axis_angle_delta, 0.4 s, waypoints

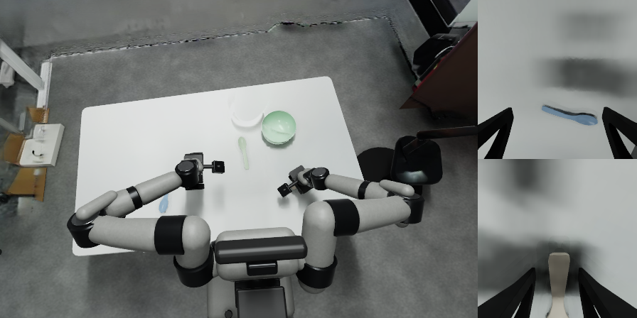R 286 -228 12, 0 1 -100, 89 46 0, 43. L 314 184 160, 4 2 -100, -100 0 -4, 89. Camera -36 42 1232, 35 -2 -94, -7 -100 -1

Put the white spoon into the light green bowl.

right position: 0.1 0.0 0.0; rotation: -0.14 -0.99 0.07 0.4; gripper: 4.1
